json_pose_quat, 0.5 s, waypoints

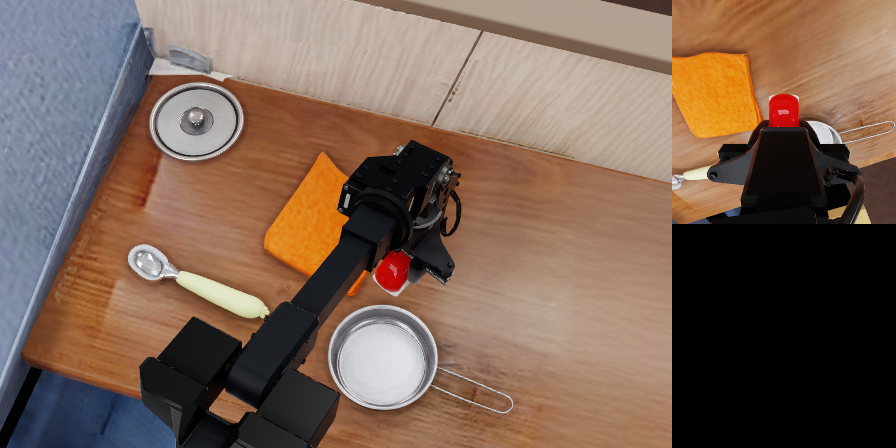R 346 -64 84, 0 1 -100, -41 -91 -1, 30. Camera -15 -110 854, 44 14 -89, 30 -95 0
{"arm": {"position": [0.346, -0.064, 0.084], "rotation": [0.003, -0.977, 0.212, -0.001], "gripper": 0.030}}

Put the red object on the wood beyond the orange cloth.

{"arm": {"position": [0.449, -0.054, 0.068], "rotation": [0.005, -0.972, 0.235, 0.005], "gripper": 0.000}}
